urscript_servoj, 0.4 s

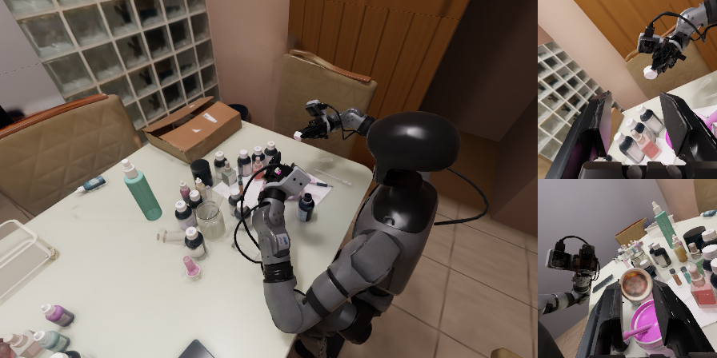R joints -43 -65 9 17 84 45 64, 321 -136 181, 29 95 7, 82 -21 -54, 26. L joints -36 55 -7 -31 -34 6 -32, 273 21 217, 36 -92 15, -67 -36 -65, 45. Camera 22 442 654, 41 -57 -72, -81 -59 0
servoj([-0.7565, -1.1358, 0.1519, 0.3048, 1.4641, 0.7768, 1.1153]) # right
rq_move(171) # right
servoj([-0.6243, 0.9606, -0.1209, -0.5494, -0.5854, 0.1052, -0.5576]) # left
rq_move(112) # left

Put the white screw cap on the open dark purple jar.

servoj([-0.7014, -1.0845, 0.0912, 0.3349, 1.5508, 0.7490, 1.2192]) # right
rq_move(255) # right
servoj([-0.9183, 0.7296, -0.4053, -0.3048, -0.3107, -0.0410, -0.6069]) # left
rq_move(116) # left
